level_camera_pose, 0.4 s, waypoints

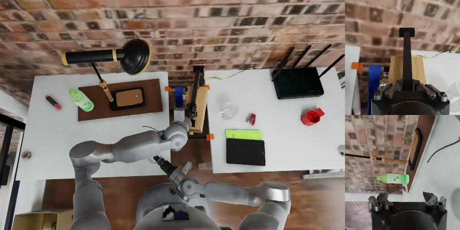R -137 1045 170, -75 12 65, 13 99 -3, 81. L 106 1019 394, 32 61 73, 94 -27 -19, 22. Camera 1148, 0 95 31, 100 0 0
R466761293425512565513599497081 L526755348532561573594473481022

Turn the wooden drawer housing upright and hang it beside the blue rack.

L534761351507570571600490500000
